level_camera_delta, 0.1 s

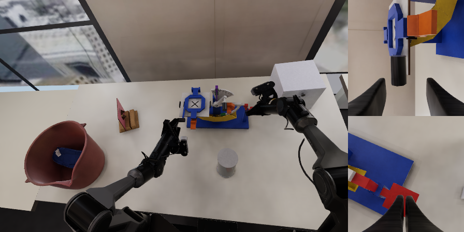R 223 743 464, -17 82 55, 96 1 29, 0. L -121 709 390, 34 32 88, -4 95 -32, 44. Camera 892, -16 84 52, 98 18 0

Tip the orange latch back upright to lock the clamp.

L520518475497507495456
